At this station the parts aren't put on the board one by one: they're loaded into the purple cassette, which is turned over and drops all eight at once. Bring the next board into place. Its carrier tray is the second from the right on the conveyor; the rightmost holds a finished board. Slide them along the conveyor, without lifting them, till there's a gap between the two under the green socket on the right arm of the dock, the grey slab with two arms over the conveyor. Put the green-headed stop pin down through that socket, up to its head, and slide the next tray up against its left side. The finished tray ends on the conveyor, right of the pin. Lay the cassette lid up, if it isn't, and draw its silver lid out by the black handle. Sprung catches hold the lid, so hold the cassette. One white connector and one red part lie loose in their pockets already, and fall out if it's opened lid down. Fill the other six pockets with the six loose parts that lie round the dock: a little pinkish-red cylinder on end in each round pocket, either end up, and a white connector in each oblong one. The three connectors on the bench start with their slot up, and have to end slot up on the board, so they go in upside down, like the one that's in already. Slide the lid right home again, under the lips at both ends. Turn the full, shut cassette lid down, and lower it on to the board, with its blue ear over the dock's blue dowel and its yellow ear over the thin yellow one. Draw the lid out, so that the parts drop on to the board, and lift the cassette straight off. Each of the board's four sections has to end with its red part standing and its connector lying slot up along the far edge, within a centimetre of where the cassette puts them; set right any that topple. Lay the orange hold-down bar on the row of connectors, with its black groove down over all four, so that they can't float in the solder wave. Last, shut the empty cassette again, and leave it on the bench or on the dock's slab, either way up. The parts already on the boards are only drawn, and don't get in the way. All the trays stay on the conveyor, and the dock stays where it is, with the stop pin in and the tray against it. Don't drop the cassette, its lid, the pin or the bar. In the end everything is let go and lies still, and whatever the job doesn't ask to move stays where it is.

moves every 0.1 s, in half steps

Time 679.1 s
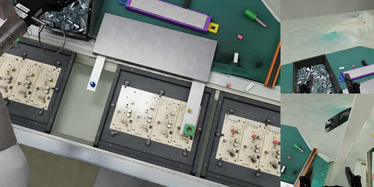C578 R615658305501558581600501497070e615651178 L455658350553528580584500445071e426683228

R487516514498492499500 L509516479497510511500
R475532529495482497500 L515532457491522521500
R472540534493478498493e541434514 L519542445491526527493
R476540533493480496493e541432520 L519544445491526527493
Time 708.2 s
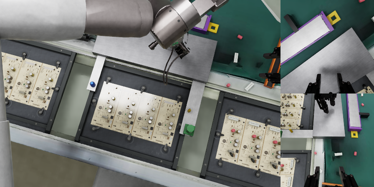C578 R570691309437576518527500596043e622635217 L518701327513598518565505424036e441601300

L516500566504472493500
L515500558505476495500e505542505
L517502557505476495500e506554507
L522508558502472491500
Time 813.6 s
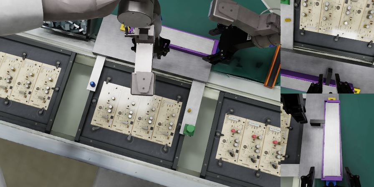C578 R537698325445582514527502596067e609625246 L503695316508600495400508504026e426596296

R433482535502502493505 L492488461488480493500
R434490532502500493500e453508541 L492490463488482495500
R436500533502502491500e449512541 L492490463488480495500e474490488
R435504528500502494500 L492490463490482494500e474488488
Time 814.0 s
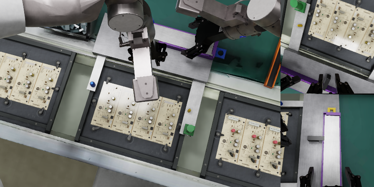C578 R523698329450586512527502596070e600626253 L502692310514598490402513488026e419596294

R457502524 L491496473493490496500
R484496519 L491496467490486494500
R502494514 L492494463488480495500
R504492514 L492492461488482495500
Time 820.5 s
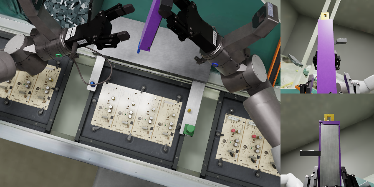C578 R507636324431437535513538592050e588669229 L492648319590457508490463408069e387625271

R499484496502502514490
R497484495502502514490 Le498510492
R497490497503500510490 Le498510492
R499494498
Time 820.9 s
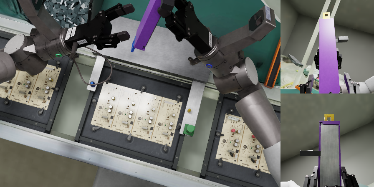C578 R506634324435432535510538592050e585671229 L492648319590457508490463408069e386626270

R502496501
R502496499
R500496500
R500494500
R500494500
R499494498
R499494498
R499494498
R499494498
R499494498
R500496500
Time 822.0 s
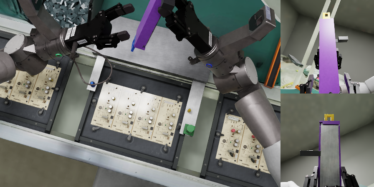C578 R506634324436432535510538592050e585671229 L492648319590457508490463408069e386626270

hold
hold
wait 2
L526484503
L551470505500496500500
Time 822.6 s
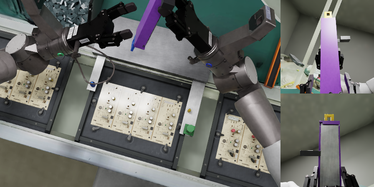C578 R506633324436432535510537592050e585671229 L494647320590458510492462408069e387626270

L546468500
L532476498
L528482503
L521486501
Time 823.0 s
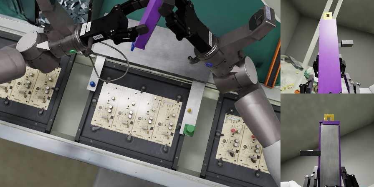C578 R506633324436432535510537592050e585671229 L501643321590457510493463408069e388625272

L508492500
L502498499502498499460
L502498499502498499460
L501498498500500500460
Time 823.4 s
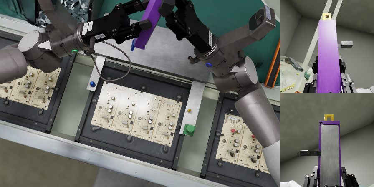C578 R506633324436432535510537592050e585671229 L501642321590457510493464407050e389626273

L502500499500502500460
L502500499500502500460
L502500499500500500460
R500500500500500500521
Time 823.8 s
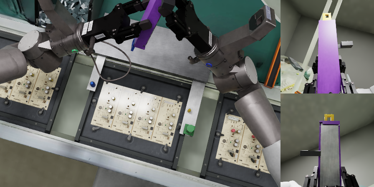C578 R506633324436432535510537592050e585671229 L501642321590457510493463407050e389626273

R500500500500500500521
R500500500499500498519
R499504498498500499505
R499504498
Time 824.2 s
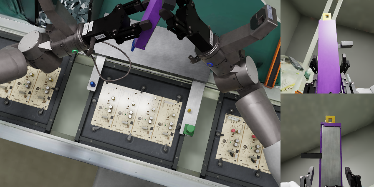C578 R507632324436431535510537592070e585671229 L502643321590457510493463407050e389626273

R498506499
R498508501
R518528489499500496500
R537548478500500492500
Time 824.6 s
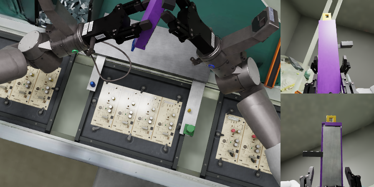C578 R509634322435432534511536593070e587670228 L502643321590457510493463407050e388625273

R542552478499502490500
R537538478503502479494 L479520491504504507490
R533530475506502467494 L459542484508506514490
R537526476508504461490 L461558486511506526490
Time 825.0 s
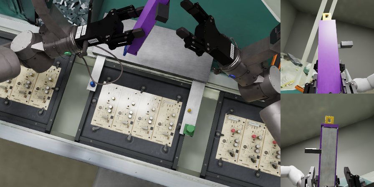C578 R516641318425443533518531593064e596667222 L497648318593463505492467406050e387624271

R535524474508504461493 L479560483513508534490e481490474
R536524474508504461491 L487554483515508533490e481490476
R536526474508504461494 L484550486515508533490
R536524474508502461491 L483554484515508533490
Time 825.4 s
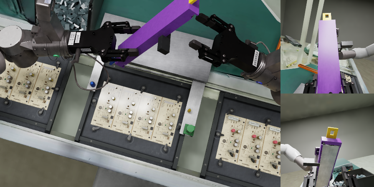C578 R523646312413463532527518595053e608659216 L495660312599487494491475404050e384622267

R535524474508502461493 L484550486515508533490
R535522476510500460490e537464469 L487552481515510533490
R535522476511498462493e530468473 L487550481515510533490
R534518479512496466491 L487550481515508533490
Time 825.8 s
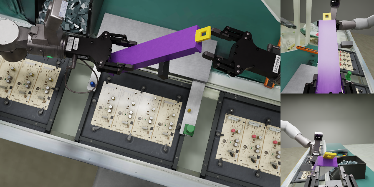C578 R529650307406485529529503596042e615652211 L493671308598513486488484402050e382619264

R531522477512494466494 L487550483515508531490
R532518479512492466491 L487550481515510531490
R532518479512490468494 L487550481515510533490
R530516482512488468500 L489548480515510533490
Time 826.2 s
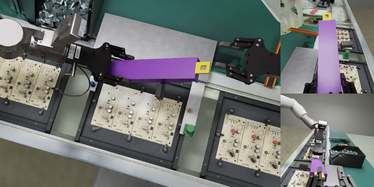C578 R535653303402505522521488597033e619645210 L490682303591538481483491402050e381618262

R531518484512486468500 L489548480516510531490
R531518485513486470500 L489550480516510531490
R531518485513484470500 L488552478515510533490
R529516484513482470500 L490548478515510531490
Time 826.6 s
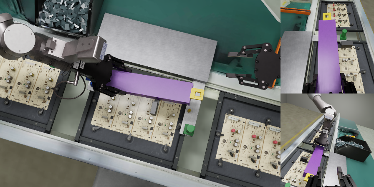C578 R540656299403522512507477597033e621642212 L487692299579558480478497403050e380617262

R529514486513482472500 L492548479514510527490
R527514486514480474500 L496552485509506518490e506516509
R526516487513480472500e508462523 L497554490505502511490e507522511
R526514487513478472500e515432525 L498534494
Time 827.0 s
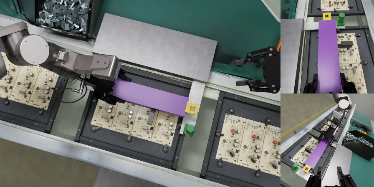C578 R545659295409542500484467593033e622635217 L486703296569570481473501404050e381619264

R529514486513476470500 L499514498
R532512489511476470500 L501502504
R530512490511476472500 L499502504
R532512489513476470500 L499502504
